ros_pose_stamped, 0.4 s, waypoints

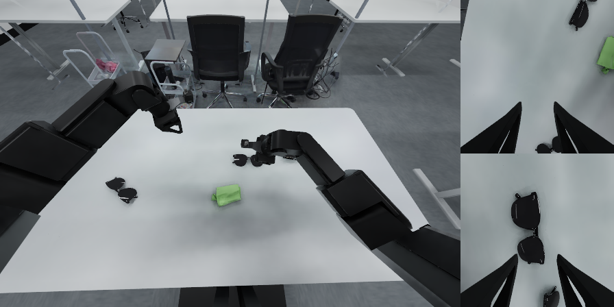R 514 -95 79, 29 24 -93, 96 -14 26, 56. L 553 212 206, 13 -21 -97, -91 -41 -3, 44. Base. Camera 219 27 590, 50 -1 -87, 0 -100 1
right_pose: {position: {x: 0.5135, y: -0.0950, z: 0.0785}, orientation: {x: 0.729, y: 0.657, z: 0.190, w: 0.008}}
right_gripper: {position: 0.0556}
left_pose: {position: {x: 0.5533, y: 0.2124, z: 0.2056}, orientation: {x: 0.831, y: -0.542, z: 0.114, w: 0.054}}
left_gripper: {position: 0.0444}
base: {forward: 0.0000, left: 0.0000, turn_left: 0.000}

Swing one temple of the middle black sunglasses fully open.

right_pose: {position: {x: 0.5106, y: -0.0864, z: 0.0704}, orientation: {x: 0.705, y: 0.692, z: 0.155, w: 0.010}}
right_gripper: {position: 0.0573}
left_pose: {position: {x: 0.5529, y: 0.1981, z: 0.2077}, orientation: {x: 0.804, y: -0.584, z: 0.089, w: 0.063}}
left_gripper: {position: 0.0453}
base: {forward: -0.0002, left: -0.0002, turn_left: 0.000}
